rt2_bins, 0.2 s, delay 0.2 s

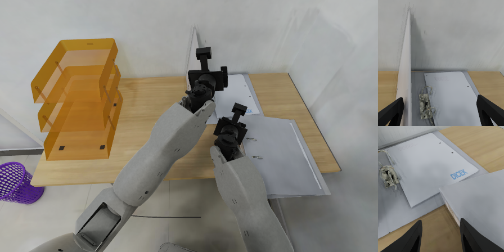R 606 34 110, 88 -8 -47, -13 -99 -9, 41. L 683 154 270, 96 6 -26, 12 -97 21, 80. Base. Head 16 55. Camera 139 73 694, 56 17 -81, 27 -96 -1

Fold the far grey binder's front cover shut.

0 103 98 129 129 128 127 62 138 116 123 132 128 131 5 128 128 128 128 128
